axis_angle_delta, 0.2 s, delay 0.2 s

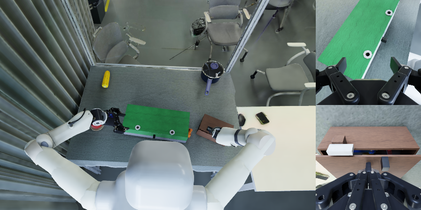R 419 -379 121, 44 -18 -88, 39 92 0, 0. L 395 175 259, 22 -58 -79, -94 -35 0, 86. Camera -22 -19 1273, 47 2 -88, 5 -100 1

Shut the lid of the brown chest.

right position: -0.1 0.1 -1.5; rotation: 0.02 1.00 0.07 0.2
left position: 0.0 0.0 0.0; rotation: 0.93 -0.06 -0.37 0.1; gripper: 8.6
